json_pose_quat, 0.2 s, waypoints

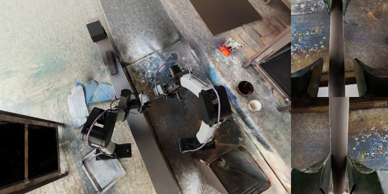R 314 -98 397, -15 56 -82, 97 26 0, 28. L 281 18 402, 23 -89 -40, -97 -25 1, 59. Camera 40 44 1271, 31 -1 -95, -9 -100 -1
{"right": {"position": [0.314, -0.098, 0.397], "rotation": [0.242, -0.579, -0.757, -0.182], "gripper": 0.028}, "left": {"position": [0.281, 0.018, 0.402], "rotation": [0.338, 0.664, -0.509, 0.431], "gripper": 0.059}}

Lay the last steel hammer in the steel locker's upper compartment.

{"right": {"gripper": 0.000}, "left": {"position": [0.287, 0.014, 0.393], "rotation": [0.340, 0.667, -0.501, 0.436], "gripper": 0.060}}
